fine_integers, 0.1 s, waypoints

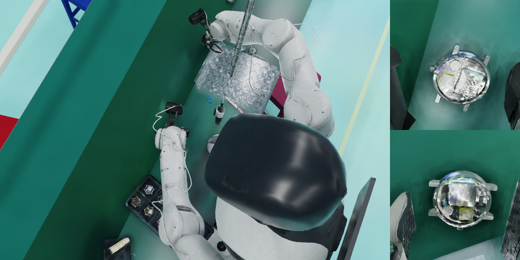R 439 -605 16, 35 -16 -92, -41 -91 0, 59. L 377 -165 16, 12 -36 -93, -95 -31 0, 62. Camera 176 90 1372, 10 -21 -97, -91 -43 0
43880,-60478,1598,29371,-6230,5846,5850,37749,-16475,1550,23355,-16886,4619,6230

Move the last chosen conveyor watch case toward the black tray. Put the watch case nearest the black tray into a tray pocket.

43883,-60421,1613,29423,-6192,5741,2496,37749,-16475,1550,23305,-16939,4568,2500
